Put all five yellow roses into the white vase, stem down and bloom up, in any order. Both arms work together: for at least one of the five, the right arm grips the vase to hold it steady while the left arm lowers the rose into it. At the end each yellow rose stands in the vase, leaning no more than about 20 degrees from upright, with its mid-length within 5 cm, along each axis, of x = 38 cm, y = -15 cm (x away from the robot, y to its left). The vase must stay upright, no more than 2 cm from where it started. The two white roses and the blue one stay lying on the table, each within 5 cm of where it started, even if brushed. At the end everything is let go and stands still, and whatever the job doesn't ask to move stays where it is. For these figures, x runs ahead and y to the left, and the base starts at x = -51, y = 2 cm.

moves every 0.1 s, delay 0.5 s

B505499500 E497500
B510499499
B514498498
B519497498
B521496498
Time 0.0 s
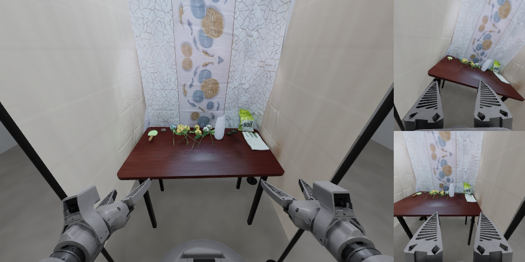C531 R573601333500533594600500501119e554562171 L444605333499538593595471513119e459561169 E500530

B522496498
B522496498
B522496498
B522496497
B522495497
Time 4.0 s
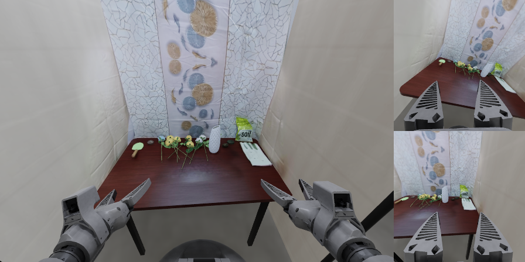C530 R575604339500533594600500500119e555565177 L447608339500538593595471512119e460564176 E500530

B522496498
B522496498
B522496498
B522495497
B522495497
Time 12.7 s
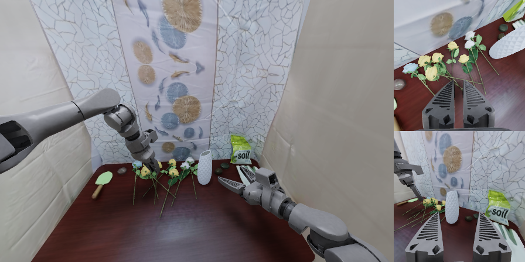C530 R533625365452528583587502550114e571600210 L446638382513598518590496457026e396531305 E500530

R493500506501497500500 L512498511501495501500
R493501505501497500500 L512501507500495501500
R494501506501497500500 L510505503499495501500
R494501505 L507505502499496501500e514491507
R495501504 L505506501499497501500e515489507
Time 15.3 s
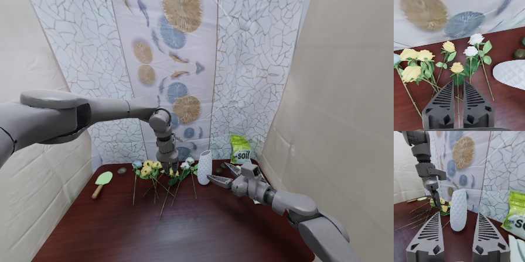C530 R520630375439526574577502563109e574605227 L463650388500599510599502487026e424523323 E500530

R488504518 L500513503
R492502516 L499511500
R493502513 L499508499
R494502511 L499506500
R496501509 L498505500
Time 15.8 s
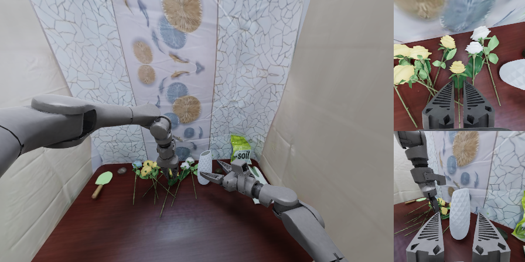C530 R512634383437526573576503565109e570607236 L463659388500599510599502487026e427526324 E500530

R497501507 L498504500
R498501506 L498503500
R498501505 L499503500
R498501505 L499502500
R497502505 L498502499
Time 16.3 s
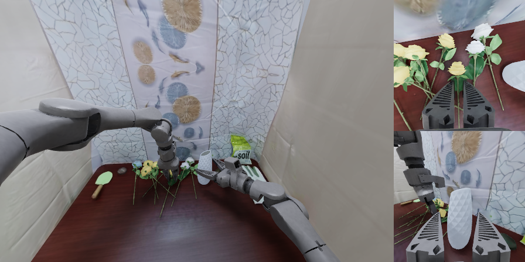C530 R508635389437526573576503564109e567608242 L463662388500599510599502487026e428528324 E500530

R498501505 L499501500
R500500504501501499495 L499501500500500500495
R501500502501501499495 L499501500500499500495
R501501501500500500492 L500500500500499500492
R501501500500500500492 L501500499500500500492
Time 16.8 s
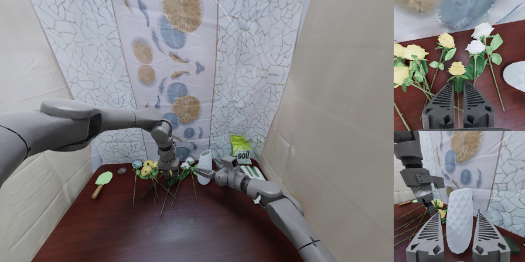C530 R506636391437525573576503564109e566608244 L463663388500599510599502487026e429529324 E500530

R501501500500500500492 L502500499499500500492
R500500500500500500492 L501500500499500500495
R500500500500500500492 L501500499500500500495
R500501500500500500492 L501500499500500500495
R500501500500500500492
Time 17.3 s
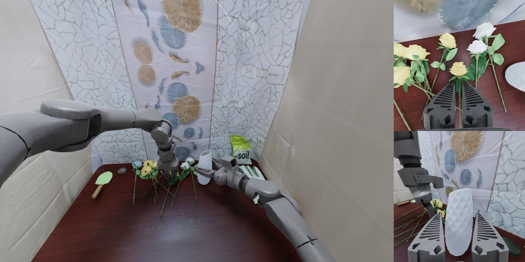C530 R505636393438525574577502564098e565608245 L462663388499599511599502487015e429529324 E500530

R500500500500500500492
R500501500500500500492
R500501500500500500492 L500500500500500500506
R500501500500500500492
R500501500499500500495
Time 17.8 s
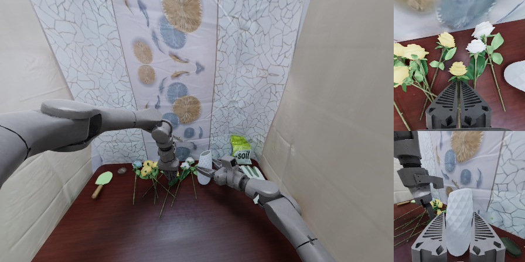C530 R505636393438525574577502564081e565608245 L463663388499599510599502487004e429529324 E500530

R500500500499500500495
R501500500500500500506
hold
hold
hold
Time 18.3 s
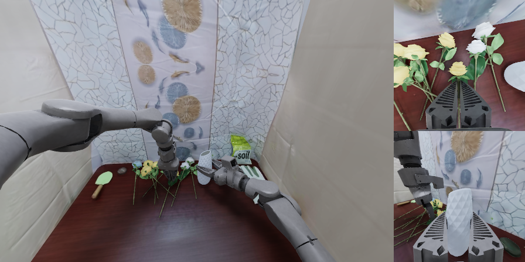C530 R505636393438525574577502564074e565608245 L463663388499599510599502487004e429529324 E500530

hold
hold
hold
L500495500501500499490
L500490500
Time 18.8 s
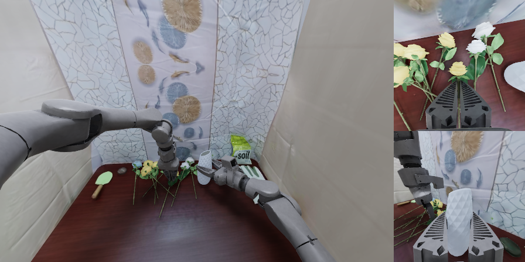C530 R505636393437525574577502564074e565608245 L463663388499599510599502487004e428528324 E500530

L500476502505501498497
L501464504508502497497
L501453504511502496497
L501447505514502495497
L504444506517503494497
L506445506518503494497
L512448504518503494497
L516451504518503494497
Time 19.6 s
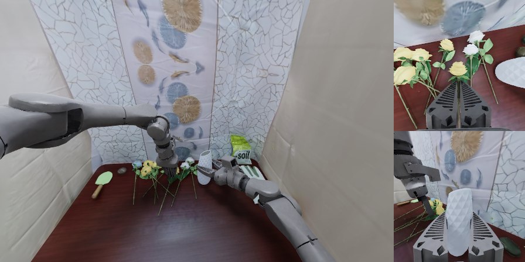C530 R505636393438525574577502564074e565608245 L464653387503599517599500485004e417523320 E500530

L519452504519503493497
L520454503519503493497
L523455502518504493497
L524456501517504493497
L523457501517504493497
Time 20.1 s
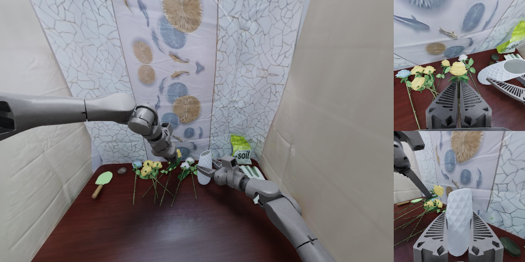C530 R505636393438525574577502564074e565608245 L470627389515589544597495478004e396516305 E500530

L524457501518504493497
L524457501518504493497
L525457500517504493497
L525457500517504493497
L525456500518505493497e497516496
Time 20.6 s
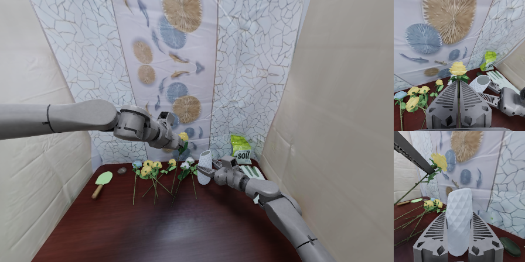C530 R505636393438525574577502564074e565608245 L481604391528568568595492469004e386517293 E500530

L525458499517505493497e499517499
L524466496515504493497
L523465498515504494497
L522465499514504495497
L515477500510503496497
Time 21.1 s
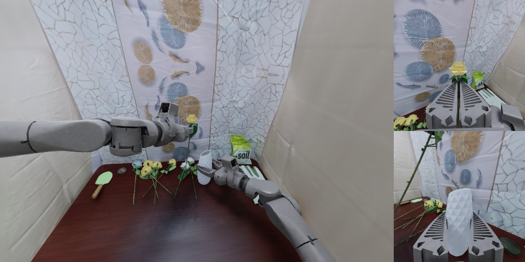C530 R505636393438525574577502564074e565608245 L493580393539539583591493460004e383521288 E500530

L510486500507502497497
L505494500503501499497
L502499500
hold
hold
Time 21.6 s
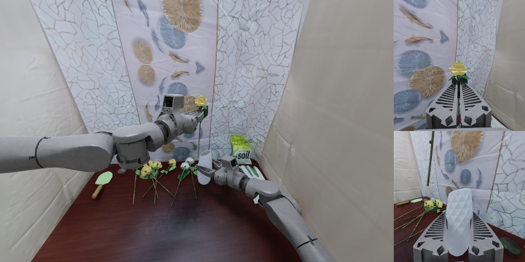C530 R505636393438525574577502564074e565608245 L504560393548511587588496452004e384527290 E500530

L504500505
L506500509
L512499518
L517499526
L519504525
L518511522
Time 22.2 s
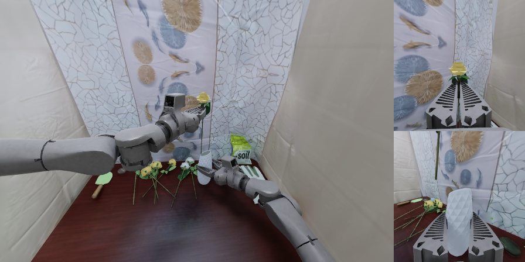C530 R505636393438525574577502564074e565608245 L506558393549507587587496451004e385528292 E500530

L511524512
L506533503
L503530499
L502530498e502524498
L501533497e502528497
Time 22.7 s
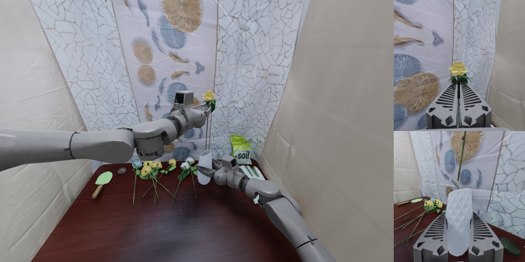C530 R505636393438525574577502564074e565608245 L513559402549507587587496451004e391530300 E500530

L499542495
L499539495
L500537494
L500529495
L500529495499500501497
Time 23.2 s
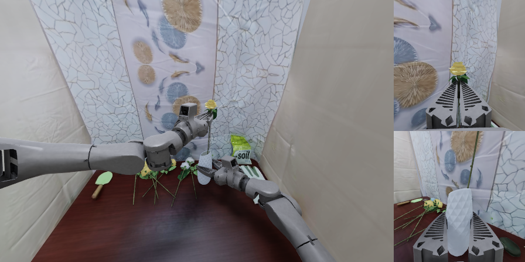C530 R505636393438525574577502564074e565608245 L515571404549506587587497451004e395539303 E500530

L500532495
L500526496e502519494
L500522496499500500497e501518493
L500526494498501500497
L500525495
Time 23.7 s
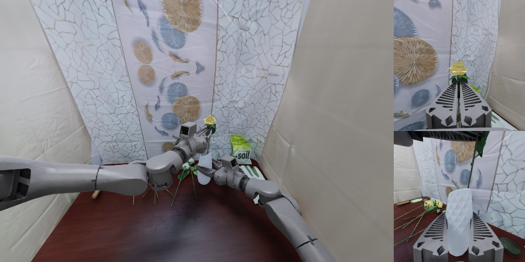C530 R505636393438525574577502564074e565608245 L514589402549507587587496451004e397549302 E500530

L500514497499500500497
L501511497
L501510497
L500510498
L500508498
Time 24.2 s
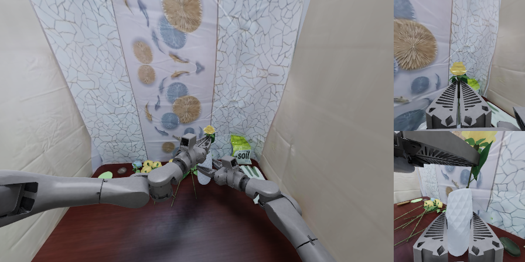C530 R506636393438525574577502564074e565608245 L514601401549509587587496451004e398556301 E500530

L500507498
L500506498
L501505498501501500497
L501505498
L501506498
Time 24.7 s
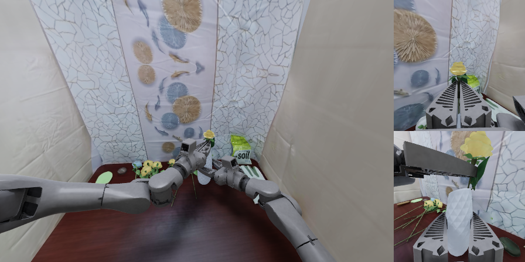C530 R506636393438525574577502564074e565608245 L514606400549510587587495452004e399558300 E500530

L501505498501500500515
L501502498501500500515
L501502499500500500513
hold
hold
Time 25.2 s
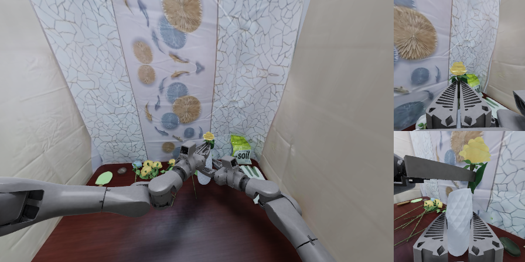C530 R506636393438525574577502564074e565608245 L513608399549509587587496451004e400560300 E500530

hold
hold
hold
hold
hold
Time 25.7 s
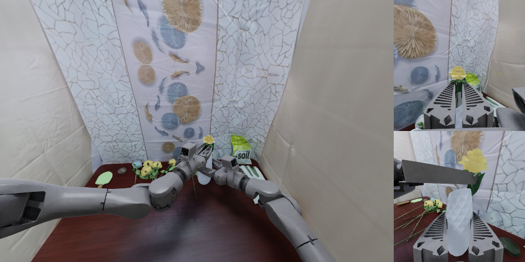C530 R506636393438525574577502564074e565608245 L514609399549509587587496451017e400561300 E500530

hold
L498499495
L495499491
L489499484
L484499479498499500500
L478503480495496499500
L474506483492494498500
L471512490488492497500
L470514497486491497500
L470514501485490497500e489492488
L470511503485489497500e490492490
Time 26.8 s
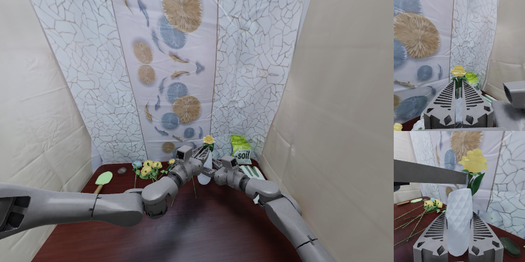C530 R506636393438525574577502564074e565608245 L509609392548510587588495453017e396559296 E500530

L471520498483489497500
L472517500484489496500
L472512503485490496500
L472511503485490496500
L471510503485489497500
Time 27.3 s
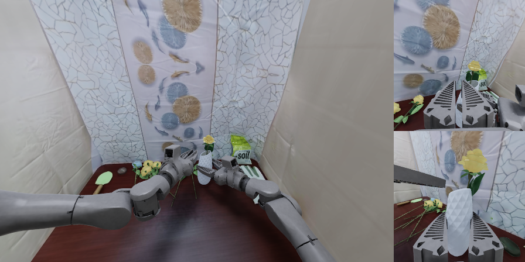C530 R506636393438525574577502564074e565608245 L495613390536524590593483468017e390555291 E500530

L472510503485489497500
L473509504486490496500
L471510505486490496500
L469511505485489497505
L469510505485489497505
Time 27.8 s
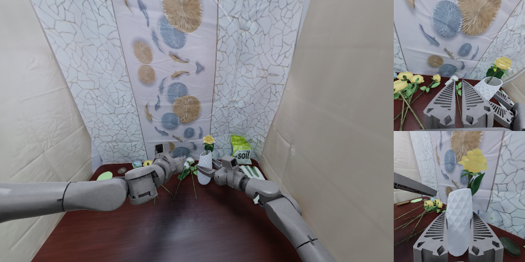C530 R506636393438525574577502564074e565608245 L478624390519551584595470497017e387548289 E500530

L471510505486489497500e500491503
L471510505486489497500
L472514502484489496500
L471512504485489496500
L472510506486489496500
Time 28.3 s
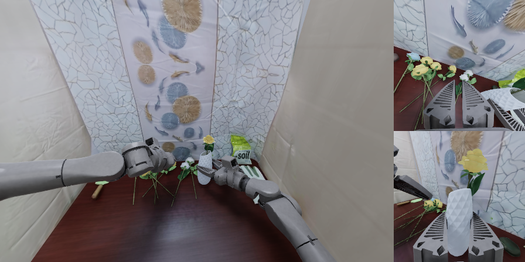C530 R506636393438525574577502564074e565608245 L463631390508572569591467524020e386541290 E500530

L472509506485490496500
L484498509492494498500
L486495511495495498500
L486502505492494497500
L483504505491493498500e511485515
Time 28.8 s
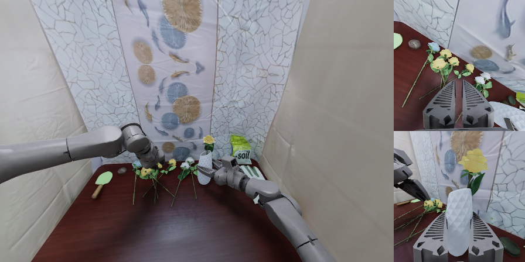C530 R506636393438525574577502564074e565608245 L448639391501588547581472551021e387536293 E500530

L493497507496496498500
L496495508498497498500
L495501502496497498500
L494502501495497499500
L496499503496498499500
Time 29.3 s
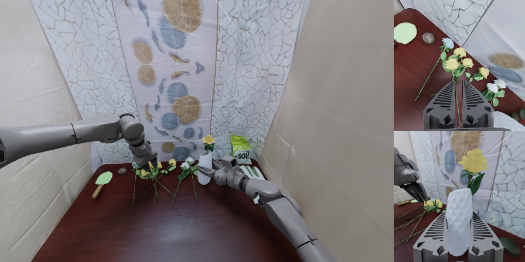C530 R506636393438525574577502564074e565608245 L438644391499596529573480566021e391530300 E500530

L498497505498498498500
L498499502
L498501500498499499500
L498501500497499499500e506495506
L499500502497498498500
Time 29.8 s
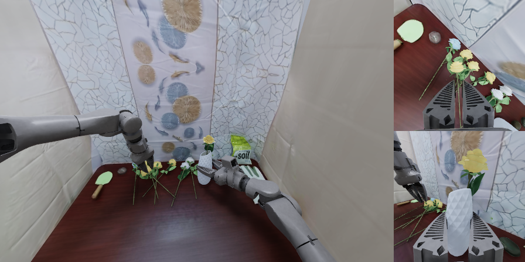C530 R506636393438525574577502564074e565608245 L434646392499598522568485571021e394526304 E500530

L501497504
L502498502
L504498501
L504498501
L503498501
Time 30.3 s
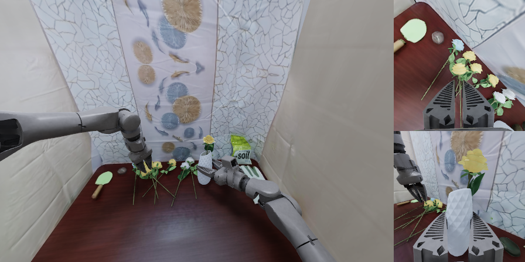C530 R506636393438525574577502564074e565608245 L431646392500598518566487574021e396525306 E500530

L502498501
hold
hold
hold
hold
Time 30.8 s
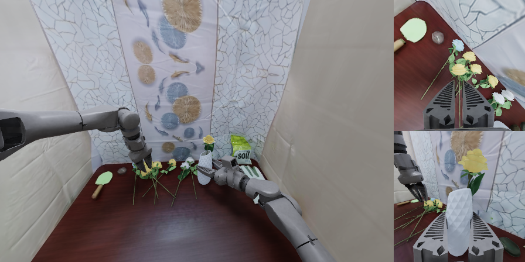C530 R506636393438525574577502564074e565608245 L431646393500599517565487575021e397525307 E500530

L502505500
L503510500
L503518500
L501522500
L500521500
L499518501
L498515501
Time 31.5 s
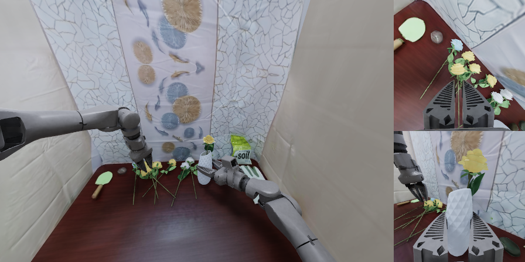C530 R506636393438525574577502564074e565608245 L432646393501599517565486575021e397525307 E500530

L498512500
L499510500
L499509500
L498508500
L498508500
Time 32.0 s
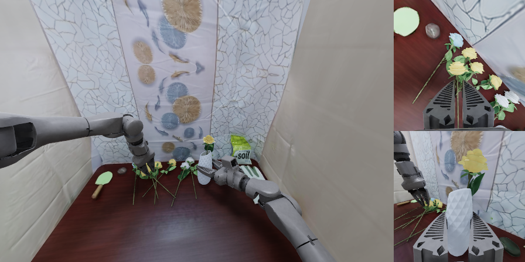C530 R506636393438525574577502564074e565608245 L434654394502599517565486575021e400528309 E500530

L498508500
L498508500
L498506500500501501479
L498504499500501501479
L498503499500500501495
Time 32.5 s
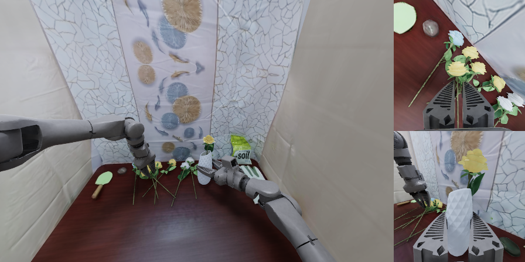C530 R506636393438525574577502564074e565608245 L434657394502599517565486575021e401530310 E500530

L498503499
L498503499
L498502498
L499502499
L499502499
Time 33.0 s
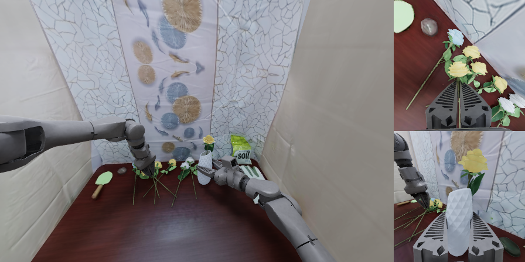C530 R506636393438525574577502564074e565608245 L434659395502599517565486575004e402531311 E500530

L498501499
hold
hold
hold
hold
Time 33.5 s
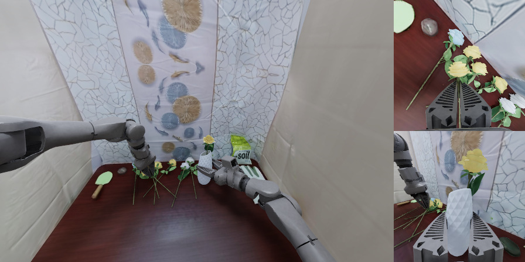C530 R506636393438525574577502564074e565608245 L434659395501599517565486575004e402531311 E500530

L500495500501501500497
L500489500
L501473502505503501497
L502460504508504501497
L504449504511506501497
L505442504514507502497
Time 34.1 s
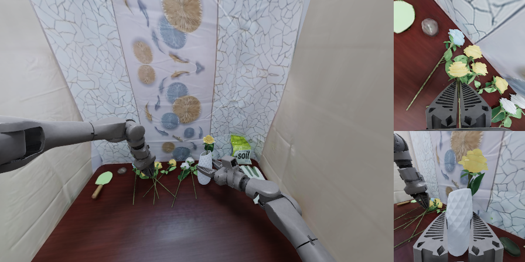C530 R506636393438525574577502564074e565608245 L433660394501598517565486575004e401530310 E500530

L511440505516508503497
L515442506517508503497
L524446507518508505497
L529449508518508506497
L535452507517508506497
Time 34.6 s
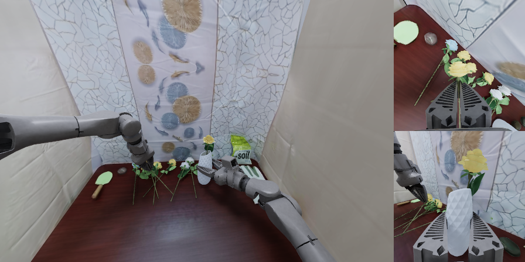C530 R506636393438525574577502564074e565608245 L434644394500596529572480567004e393525303 E500530

L535454508516508506497
L537456507516508507497
L538456507517508507497
L536444513519509505497
L533445511519510504497
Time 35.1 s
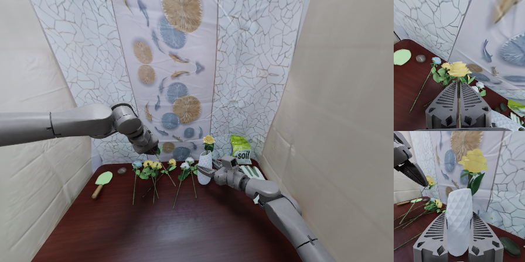C530 R506636393438525574577502564074e565608245 L444618398498583556583469547004e386519293 E500530

L525459503517511503497
L521464500516512501497
L516469497515512501497
L514472496515512501497
L513474496515511501497
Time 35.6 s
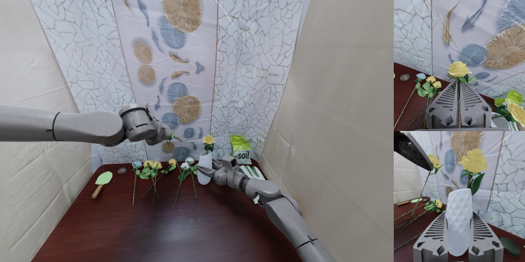C530 R506636393438525574577502564074e565608245 L459600401499565576591469528004e390513297 E500530

L512475496515511501497
L514475495515512501497
L513475495515512501497
L511476496514511501497
L510476498514511501497e496503491
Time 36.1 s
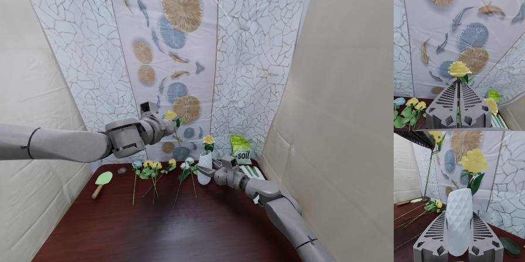C530 R506636393438525574577502564074e565608245 L471580401516537591595469496004e384516290 E500530

L510476499514510501497e499501496
L509469501515509501497
L506480500510506501497
L502490501506504501497
L501494502503502501497
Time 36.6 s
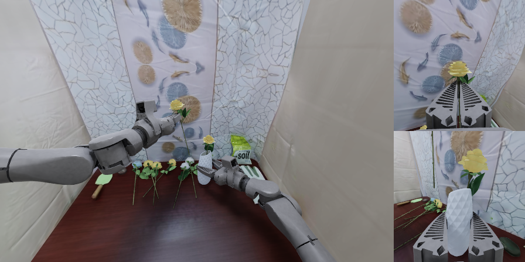C530 R506636393438525574577502564074e565608245 L480567398537513592591475467004e380521281 E500530

L499498502
L499498502
L499499502
L499499502
L499499502
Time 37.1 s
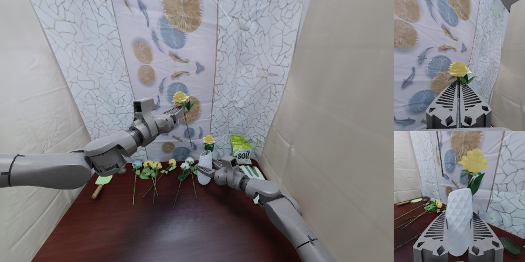C530 R506636393438525574577502564074e565608245 L484558397548497588586483452004e380522281 E500530

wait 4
L505500501
L511501502
L523502504498501500497
L532504506
L534512505498501501497
L532520503
L523530500498501500497
L515537497
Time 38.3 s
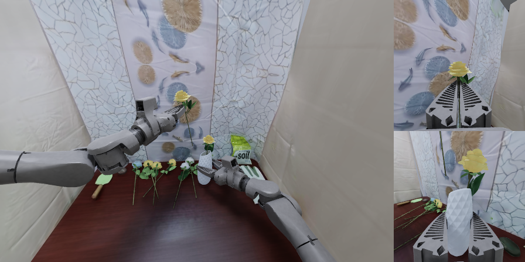C530 R506636393438525574577502564074e565608245 L486557399548497588586484452004e381522284 E500530

L509535497
L506536497
L505543496
L504536496
L504533496e507525505
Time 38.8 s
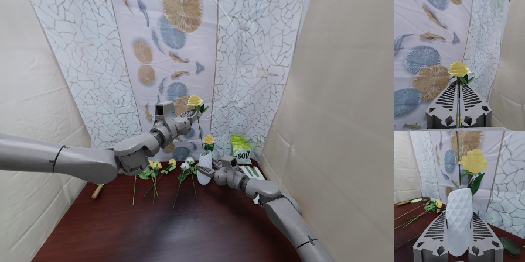C530 R506636393438525574577502564074e565608245 L499565401549499587586484452004e390523299 E500530

L505533497e507527503
L504539495
L505537495
L506532496
L505531496499500499497
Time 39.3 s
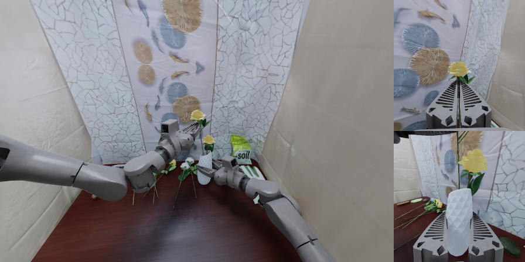C530 R506636393438525574577502564074e565608245 L501581400549499587586484452004e396533305 E500530

L503520497
L503518497499500499497e504517498
L503517498e504518497
L502522496
L502518496
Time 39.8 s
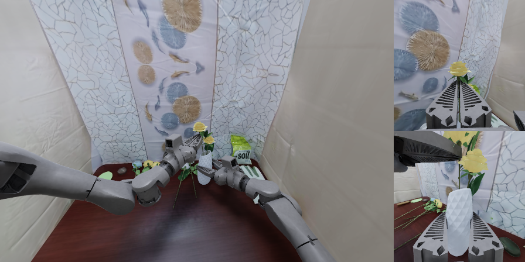C530 R506636393438525574577502564074e565608245 L503596399549500587586484452004e401545307 E500530

L503513497
L503511497
L503509498
L502507498
L502505498
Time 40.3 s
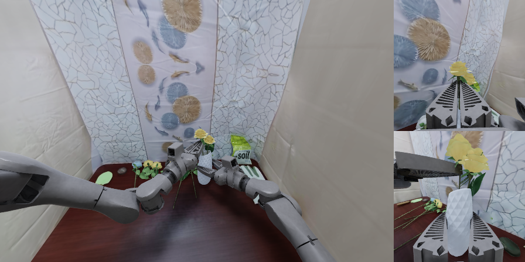C530 R506636393438525574577502564074e565608245 L505605399549500587586483452004e404552307 E500530

L502505498
L502505498500500501497
L502505498
L501504498500500500515
L501503499500500500515
